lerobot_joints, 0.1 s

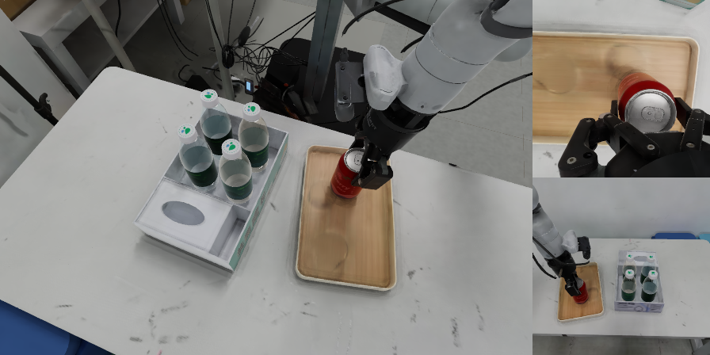R joints 82 72 115 -110 -18 -57 -22, 366 63 105, 9 -10 -99, -78 -63 0, 66. Camera 685 126 595, -34 -31 -89, -68 74 0
{"j1.pos": 82.3, "j2.pos": 71.8, "j3.pos": 115.2, "j4.pos": -110.3, "j5.pos": -18.3, "j6.pos": -56.8, "j7.pos": -21.6, "grip.pos": 78}

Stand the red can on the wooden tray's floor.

{"j1.pos": 81.8, "j2.pos": 71.9, "j3.pos": 115.0, "j4.pos": -110.9, "j5.pos": -18.6, "j6.pos": -55.9, "j7.pos": -21.4, "grip.pos": 100}
